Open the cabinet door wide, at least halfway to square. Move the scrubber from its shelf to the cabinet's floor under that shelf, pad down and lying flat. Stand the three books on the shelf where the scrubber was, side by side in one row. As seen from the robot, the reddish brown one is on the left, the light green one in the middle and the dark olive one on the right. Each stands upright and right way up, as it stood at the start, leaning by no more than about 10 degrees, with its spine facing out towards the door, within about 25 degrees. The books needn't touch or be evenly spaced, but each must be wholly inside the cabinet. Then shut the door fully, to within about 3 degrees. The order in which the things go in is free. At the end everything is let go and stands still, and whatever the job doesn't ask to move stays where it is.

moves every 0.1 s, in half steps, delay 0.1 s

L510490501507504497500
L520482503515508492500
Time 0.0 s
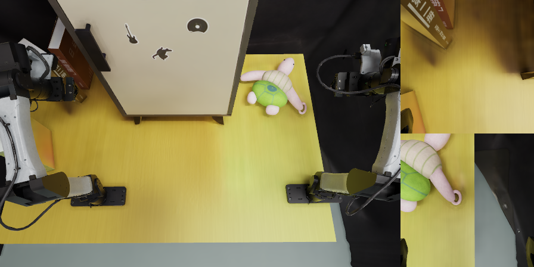C569 R614680359497588548600502503098 L392680352497588547600502503098

L536466505526514486500
L548448507537520481500
L558430504547524481493
L561422501552526479493
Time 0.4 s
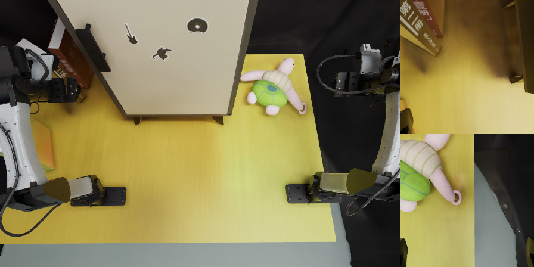C569 R614680359497588548600502503098 L398676352506582557600494497096

L561420497553526479488
L561416497553526479491
L561414497553528479488
L559412496553528479492
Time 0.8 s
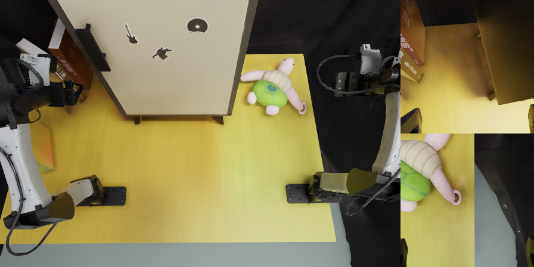C569 R614680359497588548600502503098 L406666349521565573598487484080

L559410496554528477487
L559406494554530477491
L558402492556530478487
L556398492555530480491
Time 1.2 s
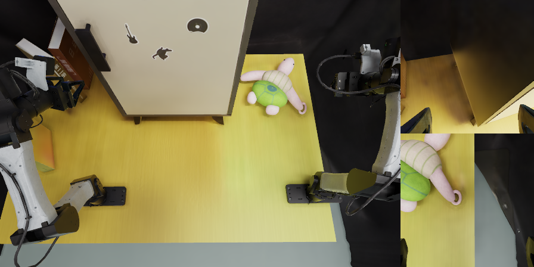C569 R614680359497588548600502503098 L414656347535544582594483469064

L554396490555532480487
L554392488555534482491
L553388483555536484487
L551390483555538484491
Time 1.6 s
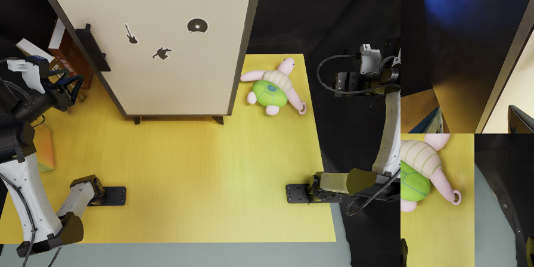C569 R614680359497588548600502503098 L421644345550520584587484453048

L550390477555538486489
L549390471554538488493
L547392466550538491500
L544400464548536493500
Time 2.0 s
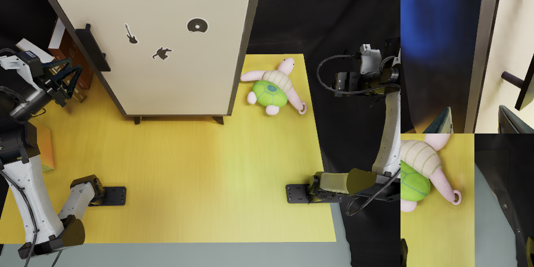C569 R614680359497588548600502503098 L426632344563498578577489437037

L539420467539534494500
L534442477529530494500
L523460483521520497500
L516472486514512500500
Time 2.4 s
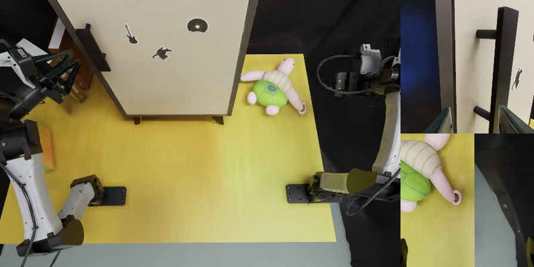C569 R614680359497588548600502503098 L431624342573485567567496426037

L510482489510508501500
L508486489506506501500
L505490493504504501500
L505492495
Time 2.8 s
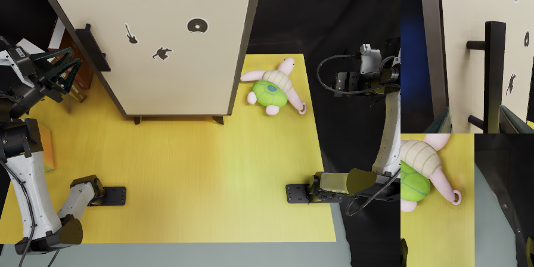C569 R614680359497588548600502503098 L431622341574484565565498424037

L503492494
L503494496
L503494496
L500496498
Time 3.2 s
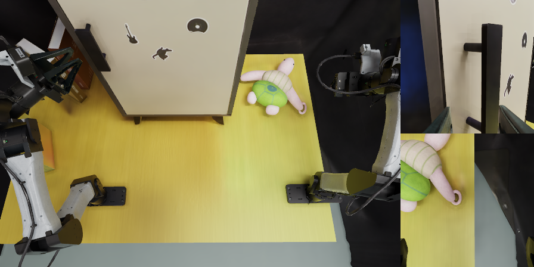C569 R614680359497588548600502503098 L432622341575483564565498424037

L500496498
L500496498
L500496498
L500496498
L500496498
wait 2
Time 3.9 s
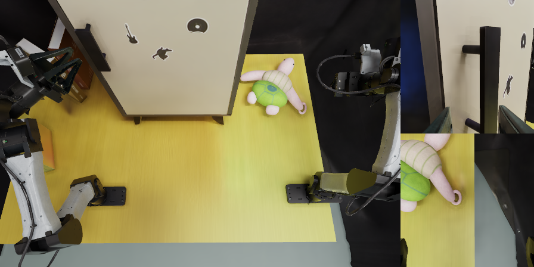C569 R614680359497588548600502503098 L432621340575483564565499424037

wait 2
L512500512502502498500
L525500522507502497500
L538498528509506493500
L538496530513504492500
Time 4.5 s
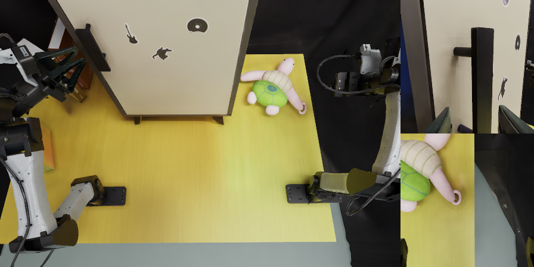C569 R614680359497588548600502503098 L437621341579481559560499420037

L537502524509506493500
L536508519507506493500
L522512513503502494500
L511516508
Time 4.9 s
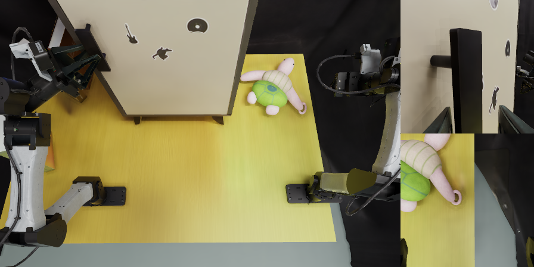C569 R614680359497588548600502503098 L444621343582477552554499416037

L500516500501490496500
L499516494501488496500
L496514487500488498500
L494514487500486500500
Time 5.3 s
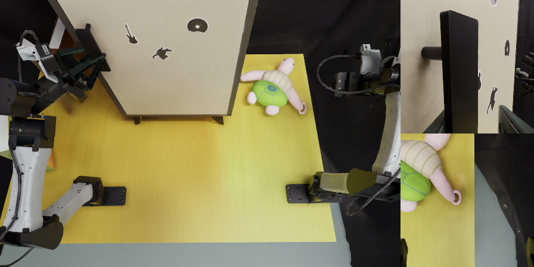C569 R614680359497588548600502503098 L445622342580475555556497417037

L495518489498486502500
L497524492495484503500
L497524492493484503500
L495524491493482503500
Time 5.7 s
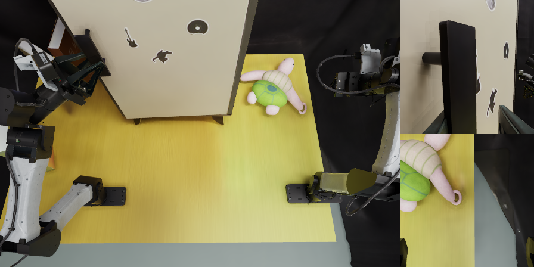C569 R614680359497588548600502503098 L445621337577474558560498420037

L496522487495480503500
L496520487495480503500
L496518487497478504500
L494516485497478504500
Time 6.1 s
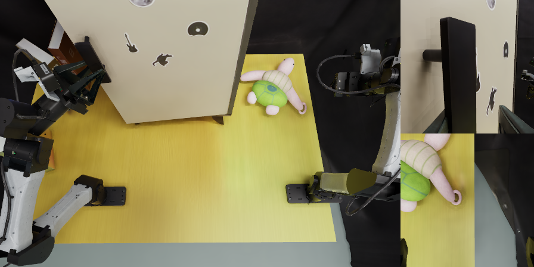C569 R614680359497588548600502503098 L446622333574475563564498423037

L492512483499478504500
L492510483499478504500
L493506481501478504500
L491502478501480504500
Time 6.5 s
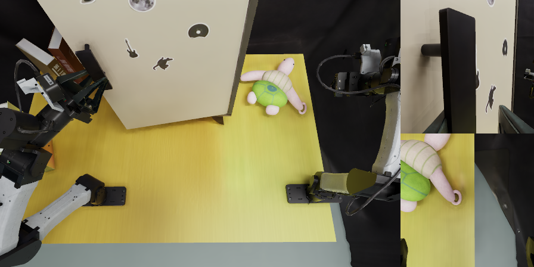C569 R614680359497588548600502503098 L448623328570475566568498427037

L491502480502480502500
L488500482502480502500
L488498484504480503500
L486498488504480503500
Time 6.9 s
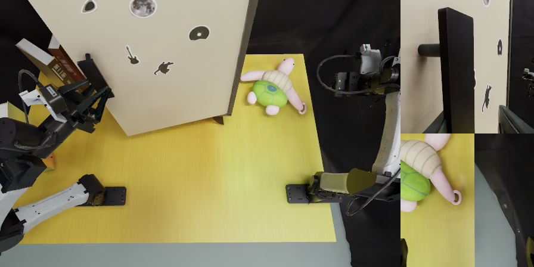C569 R614680359497588548600502503098 L450623322570475567569498428037

L483496490504480501500
L483494490504480501500
L484492488504480499500
L486490488505480497500
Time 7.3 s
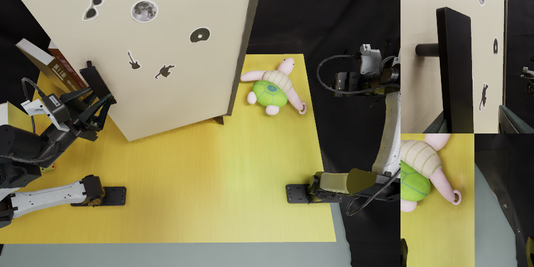C569 R614680359497588548600502503098 L452623318569476569571500429037

L486488488503480494500
L487490490501480496500
L494496487501480496500
L500498484500482498500
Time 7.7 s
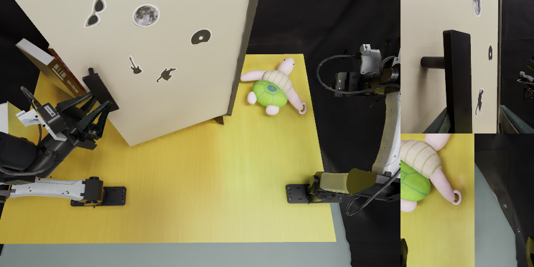C569 R614680359497588548600502503098 L451619312567473569572497430037

L516506476500486500500
L525508469500490502500
L531510464499494504500
L534512462501496504500
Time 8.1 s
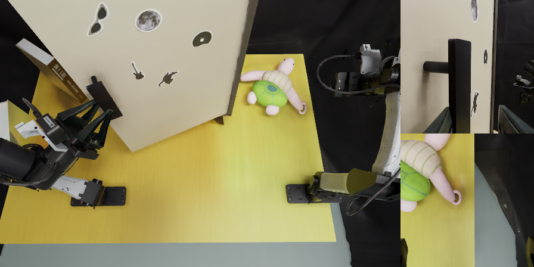C569 R614680359497588548600502503098 L455619306566472570572495430037

L536512459501498504500
L539512455
L548512446501500504500
L555512441503502505500
